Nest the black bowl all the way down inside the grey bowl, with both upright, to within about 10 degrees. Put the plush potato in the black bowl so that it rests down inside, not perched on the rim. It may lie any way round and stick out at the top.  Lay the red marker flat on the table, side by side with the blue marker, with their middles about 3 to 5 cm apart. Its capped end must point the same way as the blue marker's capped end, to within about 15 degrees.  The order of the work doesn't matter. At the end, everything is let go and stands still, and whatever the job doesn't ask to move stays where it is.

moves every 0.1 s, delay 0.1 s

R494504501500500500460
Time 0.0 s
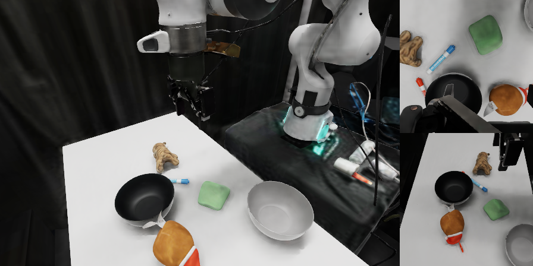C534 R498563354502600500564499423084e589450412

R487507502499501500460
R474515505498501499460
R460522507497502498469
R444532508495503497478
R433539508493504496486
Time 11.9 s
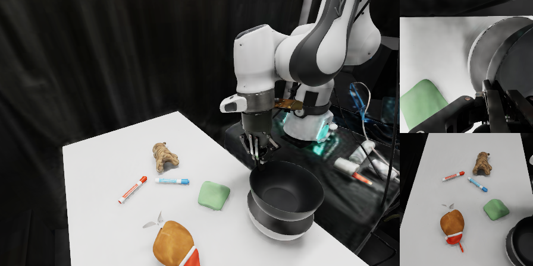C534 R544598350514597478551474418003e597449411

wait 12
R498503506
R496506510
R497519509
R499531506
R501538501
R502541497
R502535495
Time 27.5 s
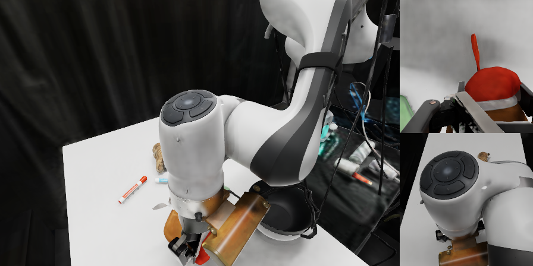C534 R505611304502600501435502424059e569475373

R583475541499501503490
R582480540498501503490
R582484540498501503490
R578486537497501503490
R575488535497501503490
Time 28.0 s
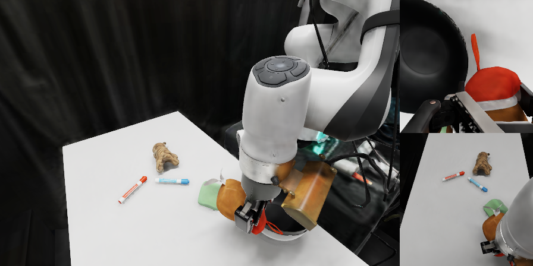C534 R536605316503600503435504424059e584460385

R565490530496501503490
R557492525496501503490
R543494519496501503490
R532495514496501503490
R518495508496501503490
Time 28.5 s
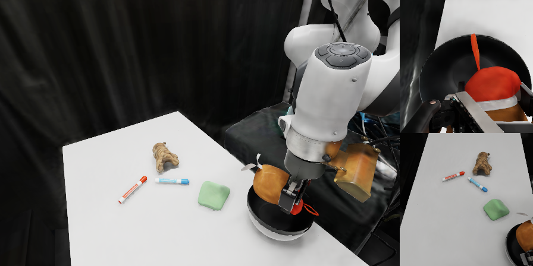C534 R558603326503600503435504424059e592453396

R508496504496501503490
R502497501497501503490
R500497499497501503490
R500498498497501502490
R500498498497501502490
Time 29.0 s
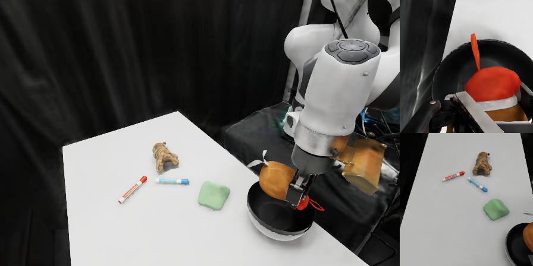C534 R561602328502600503435503424059e594452399

R501498499497500502490
hold
hold
hold
hold
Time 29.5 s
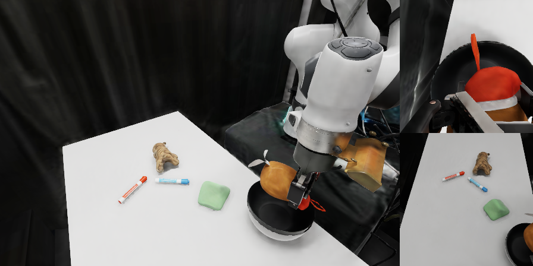C534 R562602327500600500434500424059e594452400

hold
R498501500
R498501500
R498508500
R499515500
R499529499
R500542499
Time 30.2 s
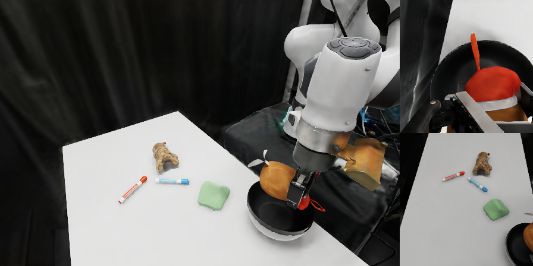C534 R562603327500600499434499425059e593453398

R500547499
R500547498
R499540497
R498531495
R497525494
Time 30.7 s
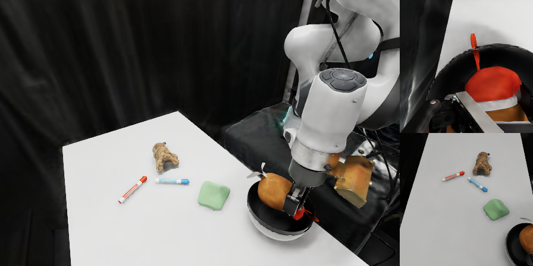C534 R562615329499600500434499425059e590457388

R496522493
R496516494
R496512494
R497509495
R497507495
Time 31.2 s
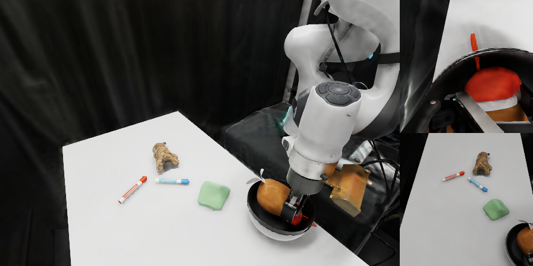C534 R562620328499600500434499425059e588460383

R497506495
R497506495
R497505496
R498505497
R499503499
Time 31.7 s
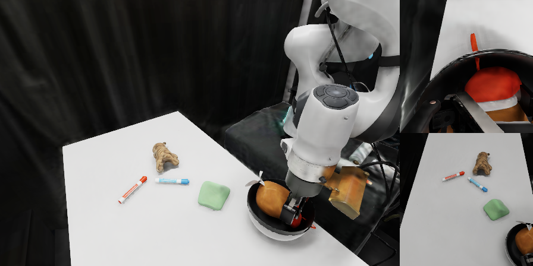C534 R562621327500600500434500425059e588460382

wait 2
R501498500
R501498501
R501498501
R500498501
R500498501
R500498501
R500498501
R500498501
R500498501
R501498501
R501498501
hold
